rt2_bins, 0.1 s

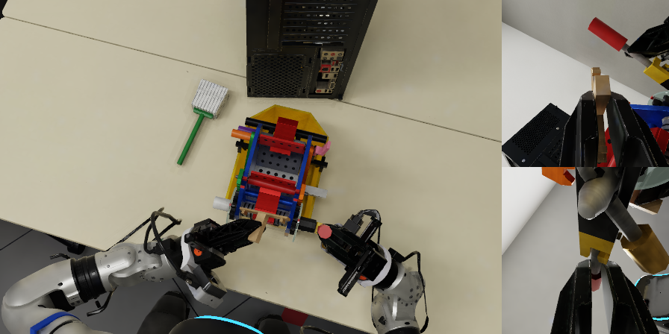R 252 -82 236, 12 79 60, -91 33 -26, 7. L 231 11 234, 44 -75 49, -3 -56 -83, 9. Camera 81 -28 942, 31 10 -95, 30 -96 0

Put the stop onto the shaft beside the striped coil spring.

0 128 128 128 128 128 128 255 127 128 121 143 128 132 255
